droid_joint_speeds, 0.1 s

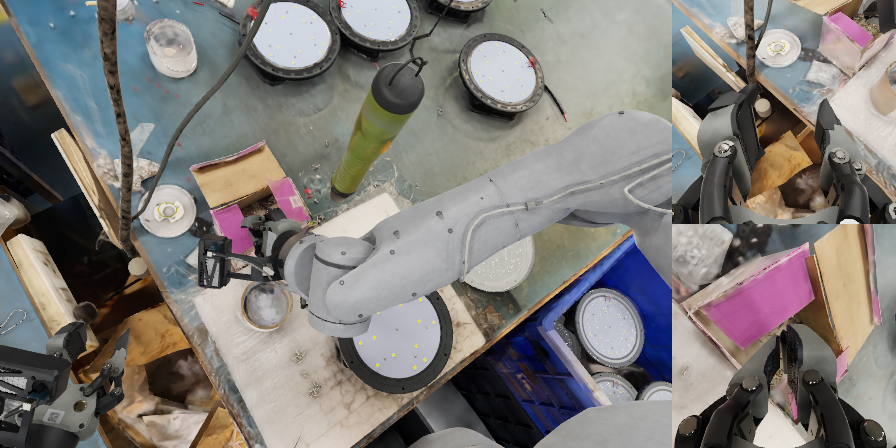R joints 2 -86 -26 -83 -29 34 54, 493 61 74, 64 11 -76, 71 -45 54, 5. L joints 85 -12 -65 -101 31 -25 5, 442 302 159, 65 -64 -40, -70 -71 0, 39. Camera 329 166 748, 14 -31 -94, -53 -82 19

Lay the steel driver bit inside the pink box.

[-0.02, 0.04, -0.01, -0.03, -0.03, 0.00, -0.02, 1.00, 0.00, 0.00, 0.00, 0.00, 0.00, 0.00, 0.00, 0.68]
